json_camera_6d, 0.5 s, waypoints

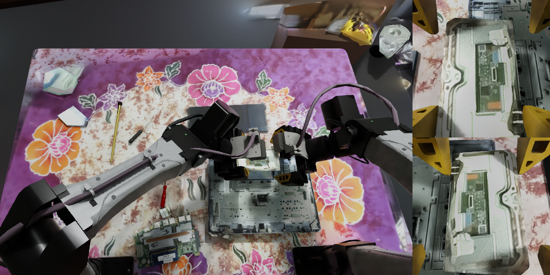R 190 57 598, -69 27 67, 0 -93 37, 93. L 101 55 601, 68 26 69, 1 93 -36, 67. Camera 672, 0 -35 -94
{"right": {"position": [0.190, 0.057, 0.598], "rotation": [-0.721, -0.256, -0.644, -0.001, -0.929, 0.370], "gripper": 0.093}, "left": {"position": [0.101, 0.055, 0.601], "rotation": [0.733, -0.248, -0.633, 0.009, 0.934, -0.356], "gripper": 0.067}}

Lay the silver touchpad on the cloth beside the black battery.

{"right": {"position": [0.244, 0.041, 0.562], "rotation": [-0.710, -0.256, -0.656, 0.001, -0.932, 0.363], "gripper": 0.094}, "left": {"position": [0.044, 0.029, 0.608], "rotation": [0.692, -0.453, -0.563, 0.288, 0.887, -0.360], "gripper": 0.052}}
